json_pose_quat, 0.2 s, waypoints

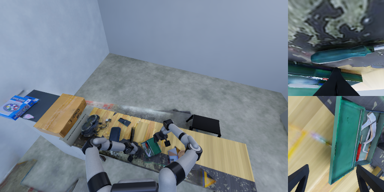R 405 -173 81, -15 31 -94, -39 86 34, 70. L 348 -16 22, 31 -34 -89, 74 68 0, 0. Camera -70 -44 1184, 68 -2 -73, -4 -100 -2
{"right": {"position": [0.405, -0.173, 0.081], "rotation": [0.040, 0.210, -0.962, -0.168], "gripper": 0.070}, "left": {"position": [0.348, -0.016, 0.022], "rotation": [0.218, 0.391, 0.889, -0.098], "gripper": 0.000}}

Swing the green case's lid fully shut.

{"right": {"position": [0.404, -0.162, 0.074], "rotation": [0.038, 0.206, -0.964, -0.167], "gripper": 0.071}, "left": {"position": [0.351, -0.021, 0.022], "rotation": [0.225, 0.394, 0.886, -0.101]}}
